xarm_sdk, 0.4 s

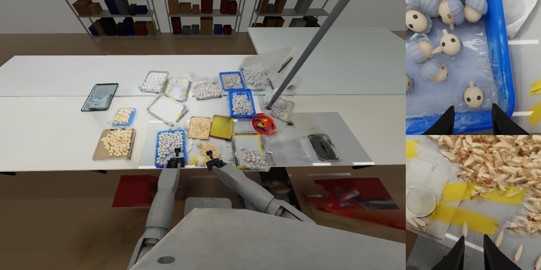R 419 3 30, 32 19 -93, 41 -91 -5, 19. L 429 249 47, 40 0 -92, 0 -100 0, 36. Base. Head 0 62. Camera 162 59 983, 48 1 -88, 2 -100 0
right.set_servo_cartesian([419.2, 2.8, 29.8, -177.0, -21.8, 22.9])
right.set_gripper_position(179)
left.set_servo_cartesian([429.3, 249.0, 46.6, 179.9, -23.4, 0.2])
left.set_gripper_position(345)
base.move(0.0, 0.0, 0.0)
head.move(0.0, 61.8)

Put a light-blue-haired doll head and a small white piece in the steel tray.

right.set_servo_cartesian([419.1, 14.0, 22.8, -176.2, -21.9, 23.2])
right.set_gripper_position(189)
left.set_servo_cartesian([437.5, 250.3, 31.9, 179.9, -23.6, 0.2])
left.set_gripper_position(338)
base.move(-0.1, -0.3, 0.0)
